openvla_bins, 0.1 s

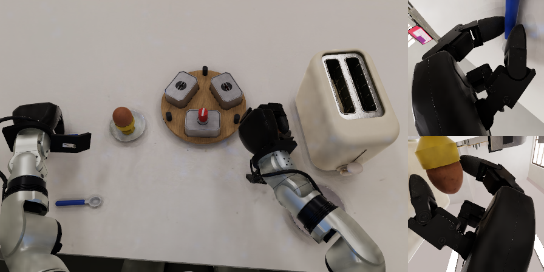R 158 -25 704, 64 -30 71, -70 -61 38, 51, tips 2 53 133, 0 114 129, -40 44 61. L -347 2 747, -9 44 89, 4 90 -44, 8, tips -1 -80 128, -1 -93 130, -41 -42 56. Camera 677, 0 -45 -89

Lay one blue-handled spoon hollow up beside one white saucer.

128 128 128 128 128 128 158 128 128 128 128 128 128 128 128 128 129 126 125 128 128 128 0 128 128 128 128 128 128 128 128 128
